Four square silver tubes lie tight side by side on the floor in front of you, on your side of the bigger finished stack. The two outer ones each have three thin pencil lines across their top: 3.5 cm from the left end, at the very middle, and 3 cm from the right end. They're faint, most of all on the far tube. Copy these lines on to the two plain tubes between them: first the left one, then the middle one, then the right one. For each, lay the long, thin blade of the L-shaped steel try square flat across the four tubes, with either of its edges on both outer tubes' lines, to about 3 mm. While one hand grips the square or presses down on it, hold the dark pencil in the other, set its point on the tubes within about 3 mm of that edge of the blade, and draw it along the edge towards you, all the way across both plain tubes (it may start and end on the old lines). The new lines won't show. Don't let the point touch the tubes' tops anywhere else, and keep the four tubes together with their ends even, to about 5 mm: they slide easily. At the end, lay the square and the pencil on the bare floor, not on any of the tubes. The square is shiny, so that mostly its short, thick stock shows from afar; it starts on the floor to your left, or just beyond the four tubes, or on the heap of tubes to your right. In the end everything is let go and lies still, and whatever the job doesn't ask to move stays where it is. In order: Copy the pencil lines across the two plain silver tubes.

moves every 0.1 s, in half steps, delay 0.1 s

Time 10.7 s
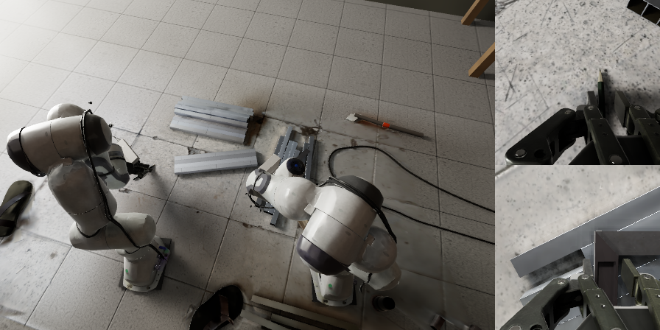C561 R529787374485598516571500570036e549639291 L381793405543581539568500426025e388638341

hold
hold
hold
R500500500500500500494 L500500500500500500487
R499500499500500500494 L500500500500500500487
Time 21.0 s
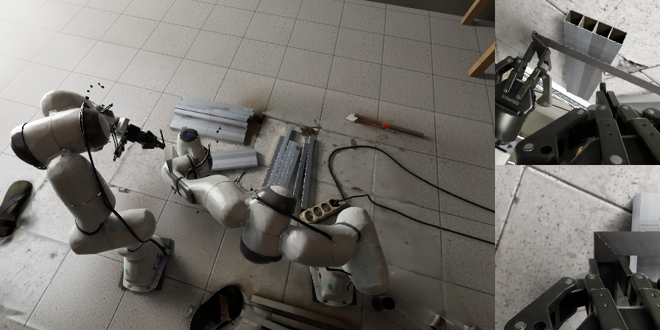C561 R432784388484599500488498599024e514678301 L404767417582556487488540591005e383643349

L534512421524530490494
L531510436517520494494
L529510450511512497494
L526508458508508500494
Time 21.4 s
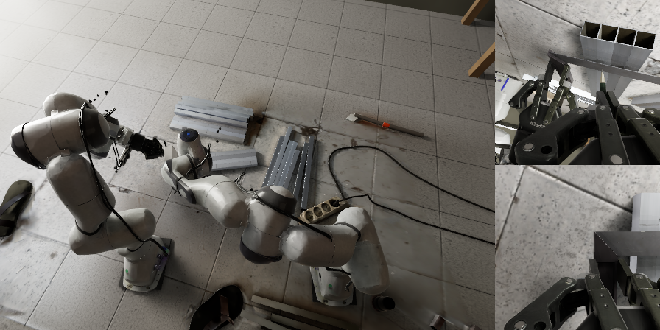C561 R432784388484599500488498599024e514678301 L410771408583552482503529596005e383643349

L520504467506504500494
L518500473
L516496477
L517494480
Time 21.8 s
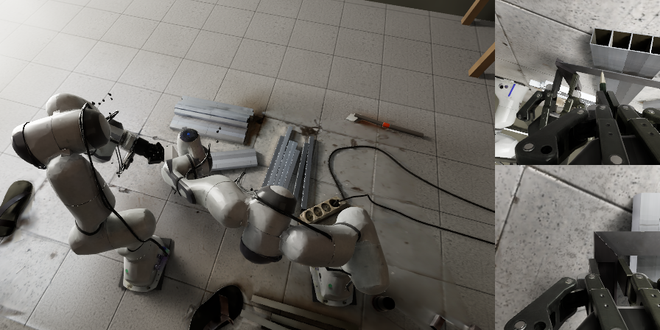C561 R432784388484599500488498599024e514678301 L413774404583552480507527596005e383643349

L518494481
L519494480
L519494480
L517492483
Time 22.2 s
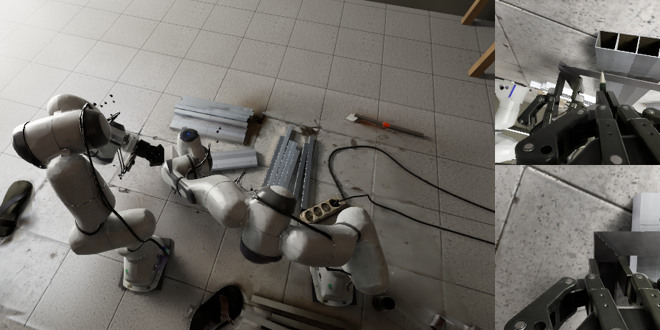C561 R432784388484599500488498599024e514678301 L414775402583552480507527596005e384643349

L512488487
L510484490
L508484491
L507484493
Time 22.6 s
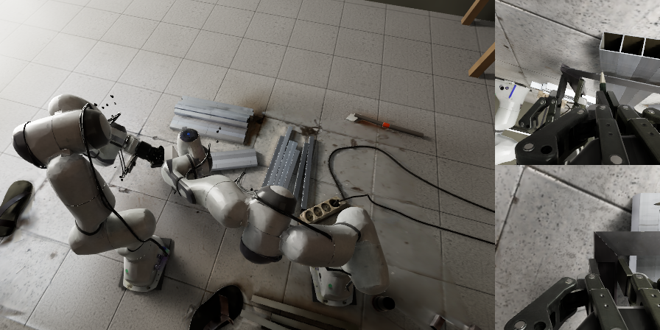C561 R432784389484599500488498599024e514678301 L415776401583552480507527596005e384642349

L507484493
L503488494
L500492497
hold
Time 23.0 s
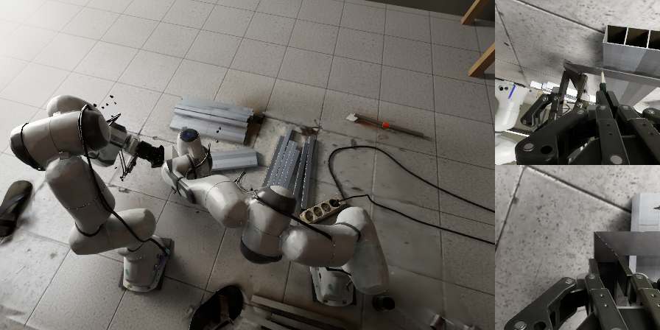C561 R432784389483599500488498599024e514678301 L416774400583553481506525597005e385641346

hold
L497504503
L499504501
L500504503
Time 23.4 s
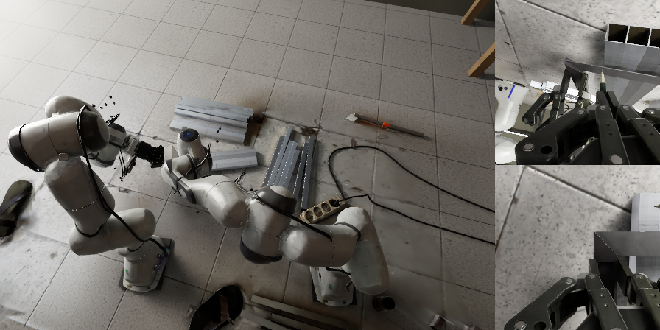C561 R432784389483599500488498599024e514678301 L416773400583553482505525597005e385640345

L501504501
L501504501
L500504503
L499504501
L499504501
R499502501 L499506524
R497504500 L500506547
R496508502 L497506569
R496508502 L499506582
R494510503 L499506585
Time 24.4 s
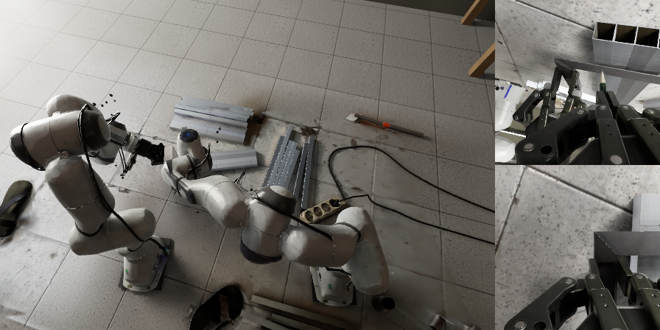C561 R432785388484599500488498599024e514678301 L416774405583554482505525597005e384642347

R493510504 L500506583
R493506504 L501504562
R493506504 L501504557
R493504504 L501504551
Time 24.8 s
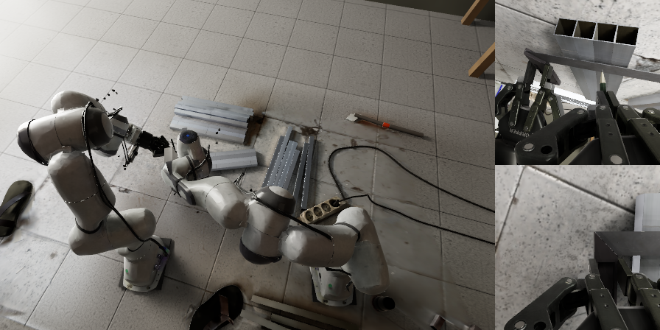C561 R432786388484599500488498599024e514679301 L415775415582554483504525597005e383645353

R493504504 L501502548
R493504504 L504500537
R493504504 L505502532
R494504506 L505504527
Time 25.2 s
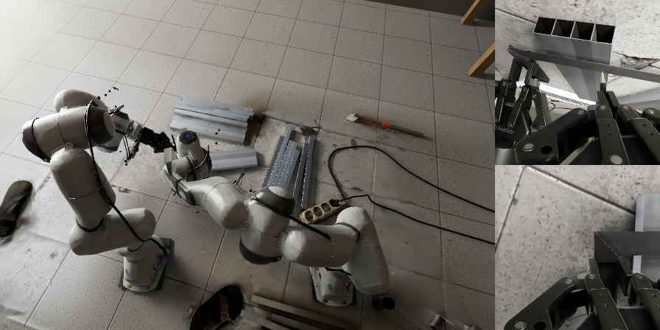C561 R432786388484599500488498599024e513679301 L415775421583554483504525597005e382648356

R494504506 L505504524
R494504506 L505506521
R496504504 L506508520
R497504500 L507506515
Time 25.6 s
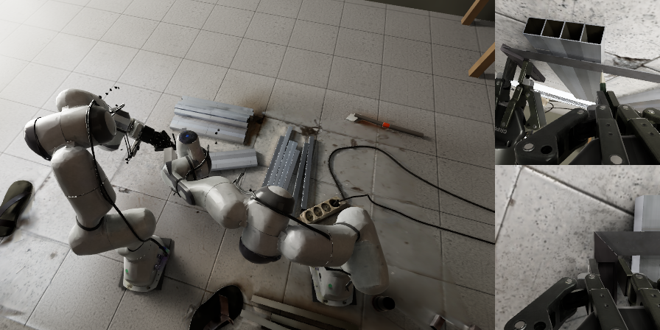C561 R431787389484599500488498599024e513680302 L415776423583554483504525597005e382650358

L507508515
R498502496 L509510517
L507508515
L506504514
